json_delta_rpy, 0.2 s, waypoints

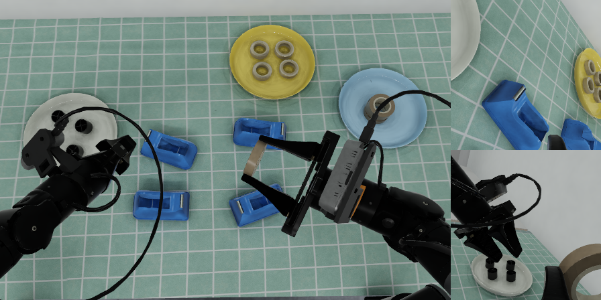R 199 -69 283, 45 89 0, 84 -43 33, 50. L 261 147 168, 71 -37 -60, 25 -66 71, 47. Camera -1 0 858, 35 -3 -93, -3 -100 3

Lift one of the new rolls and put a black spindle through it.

{"right": {"position": {"x": 0.0, "y": 0.0, "z": -0.1}, "rotation": {"roll": -0.1, "pitch": -0.1, "yaw": 0.0}, "grip": 0.44}, "left": {"position": {"x": 12.5, "y": 25.5, "z": -18.2}, "rotation": {"roll": 11.6, "pitch": -7.0, "yaw": -1.9}, "grip": 0.48}}
